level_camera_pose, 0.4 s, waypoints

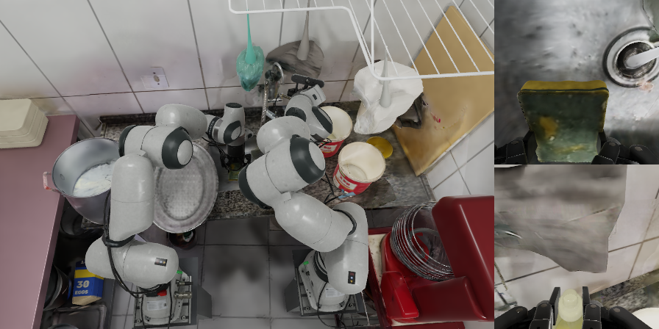R 236 962 886, 26 52 81, 95 2 -31, 28. L -69 1264 661, -1 92 -38, 100 1 0, 65. Camera 1358, -1 87 48, 100 1 0
R559741472526552581595502469028 L483816415499592462600501500065

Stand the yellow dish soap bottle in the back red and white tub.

R560739470526554580595500469000 L484814413501591459600501503024
